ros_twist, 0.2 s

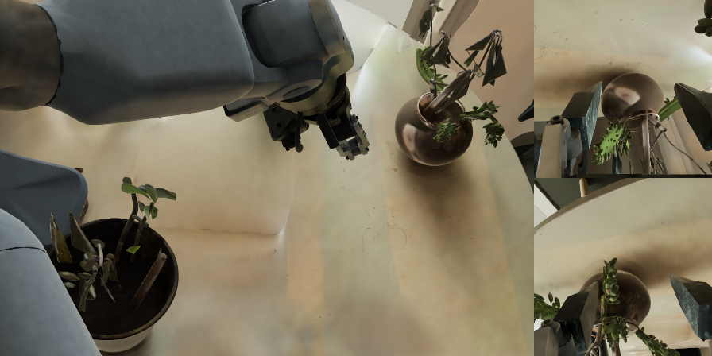R 569 -289 93, 8 50 -86, -99 16 0, 62. L 562 -42 111, 30 -47 -83, 95 24 21, 61. Camera -7 206 845, 55 -14 -82, -8 -99 12

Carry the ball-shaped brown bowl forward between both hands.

right_twist: {linear: {x: 0.043, y: -0.024, z: -0.005}, angular: {x: -0.04, y: 0.02, z: -0.04}}
right_gripper: {position: 0.061}
left_twist: {linear: {x: 0.029, y: -0.048, z: -0.039}, angular: {x: 0.09, y: 0.03, z: -0.01}}
left_gripper: {position: 0.060}
